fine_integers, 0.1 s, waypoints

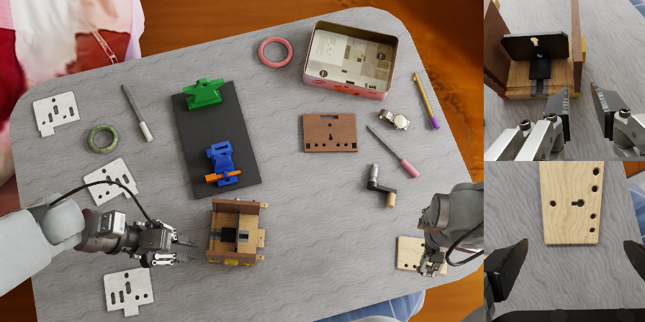R 213 -340 98, -1 2 -100, -92 39 1, 87. L 324 106 114, -23 -68 -69, -95 31 1, 20. Camera 106 63 1254, 31 -9 -95, -26 -97 0
21255,-34012,9847,-17339,26153,267,8657,32369,10609,11426,14291,-19536,5971,1994

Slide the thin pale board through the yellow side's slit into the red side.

21229,-34527,9229,-17297,26167,250,8603,32474,10649,11435,14271,-19546,5959,1995
